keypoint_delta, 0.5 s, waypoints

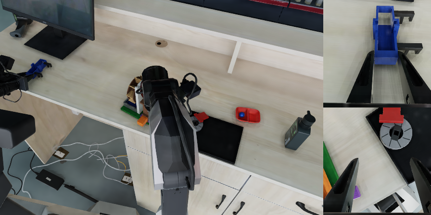R 74 626 473, 44 81 38, 58 6 -81, 64. L -523 682 714, 28 35 89, 95 0 -30, 29. Camera 704, 1 78 63, 100 -2 0

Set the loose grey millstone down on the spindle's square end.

R502537518563483477519481464 L500500500488500503511500496
